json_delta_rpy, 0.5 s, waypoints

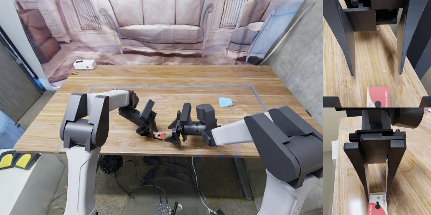R 371 8 44, 24 92 -31, 97 -26 -1, 66. L 389 73 18, -21 -81 -54, -96 28 -3, 32. Camera -14 25 626, 69 2 -73, 2 -100 -1

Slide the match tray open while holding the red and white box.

{"right": {"position": {"x": -3.4, "y": -11.1, "z": -15.8}, "rotation": {"roll": -2.3, "pitch": 1.4, "yaw": -1.3}, "grip": 0.89}, "left": {"position": {"x": -1.3, "y": -1.9, "z": -0.2}, "rotation": {"roll": 0.0, "pitch": 0.4, "yaw": -0.1}, "grip": 0.39}}
